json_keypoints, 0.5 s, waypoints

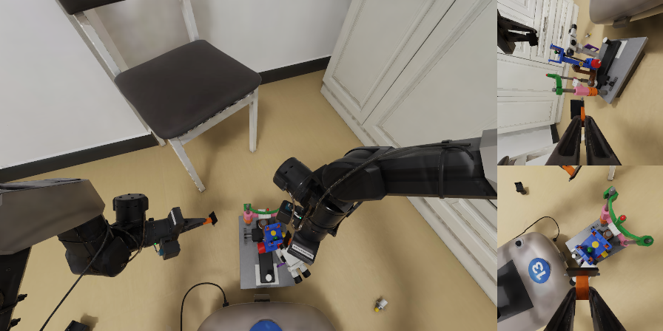R 291 -73 362, -21 10 -97, 84 -49 -23, 15. L 364 176 283, 33 -78 -53, -35 42 -84, 5. Camera 230 40 823, 51 0 -86, -1 -100 0
{"right": {"points": [316.7, -84.5, 478.9, 276.6, -64.1, 366.3, 305.9, -81.0, 358.1]}, "left": {"points": [324.4, 269.9, 345.9, 360.1, 181.2, 272.2, 368.7, 170.9, 293.0]}}

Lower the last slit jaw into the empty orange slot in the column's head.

{"right": {"points": [320.6, -74.9, 484.2, 293.7, -66.4, 367.1, 312.6, -72.2, 364.0]}, "left": {"points": [306.3, 223.9, 387.4, 332.7, 121.8, 329.2, 336.9, 114.5, 347.4]}}
